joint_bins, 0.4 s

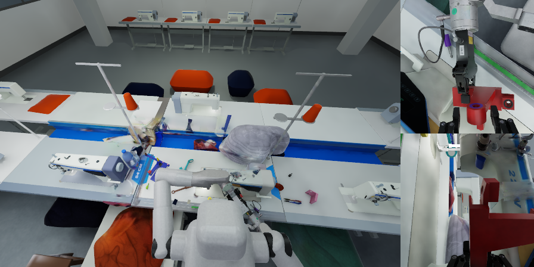R joints -46 34 -6 -107 -76 -13 -37, 291 -190 91, 85 53 2, -2 0 100, 19. L joints -94 11 93 -105 -20 30 -59, 262 -152 195, -5 -41 -91, -49 80 -34, 42. Camera -42 72 1210, 64 0 -77, -1 -100 -1

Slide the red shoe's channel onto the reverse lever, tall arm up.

128 128 128 128 128 128 128 26 115 141 115 120 119 128 114 158
